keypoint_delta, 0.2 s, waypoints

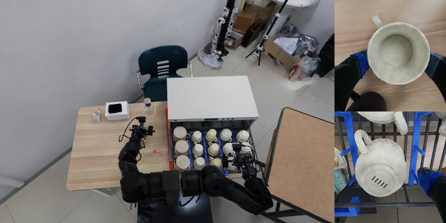R 358 1139 302, 0 98 18, 100 0 1, 88. L -182 1214 555, 4 86 51, 100 0 -8, 65. Camera 1263, -2 87 49, 100 2 0

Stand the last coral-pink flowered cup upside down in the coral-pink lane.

R502461497496500501505500500 L493460481470482527552482526
